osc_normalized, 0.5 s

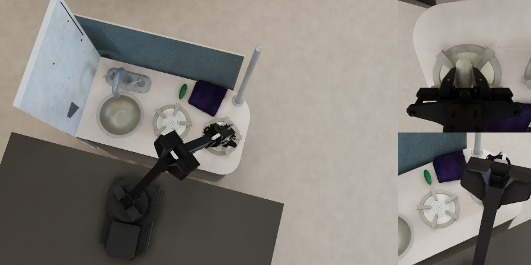R 242 -221 46, 0 0 -100, 18 98 0, 23. Camera 39 -179 1296, 17 3 -98, 19 -98 1

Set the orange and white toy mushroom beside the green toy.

[0.021, -0.007, 0.068, -0.004, -0.005, -0.004, 0.62]
